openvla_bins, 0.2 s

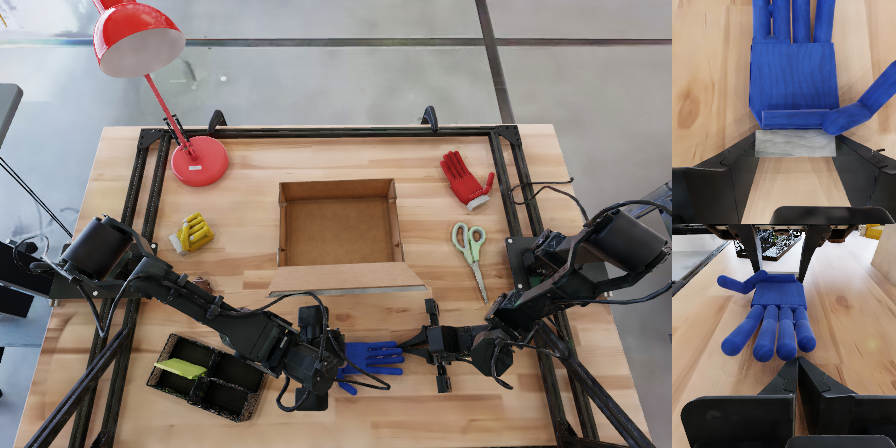R 135 255 779, -90 22 37, -5 -91 42, 0. L -11 275 773, 49 36 79, 0 91 -42, 48. Camera 834, 1 -40 -92

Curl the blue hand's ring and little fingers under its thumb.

120 127 126 128 128 128 0 128 128 128 128 128 128 19
